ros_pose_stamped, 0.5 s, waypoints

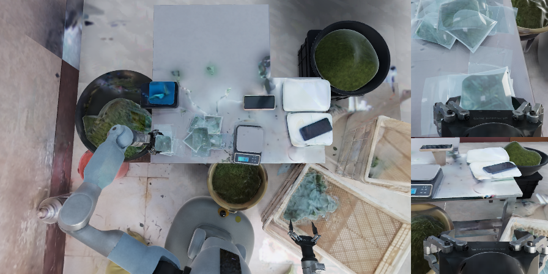R 297 -336 133, 78 20 -59, 26 -97 1, 104. L 413 468 58, 11 -41 -91, -97 -26 0, 89. Camera 420 199 1253, 9 5 -99, 35 -94 -1
right_pose: {position: {x: 0.2974, y: -0.3357, z: 0.1335}, orientation: {x: -0.885, y: -0.117, z: -0.447, w: 0.055}}
right_gripper: {position: 0.1036}
left_pose: {position: {x: 0.4125, y: 0.4684, z: 0.0580}, orientation: {x: 0.775, y: -0.594, z: 0.170, w: 0.133}}
left_gripper: {position: 0.0890}

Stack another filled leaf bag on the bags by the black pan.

left_pose: {position: {x: 0.4172, y: 0.4611, z: 0.0944}, orientation: {x: 0.775, y: -0.594, z: 0.171, w: 0.132}}
left_gripper: {position: 0.1036}
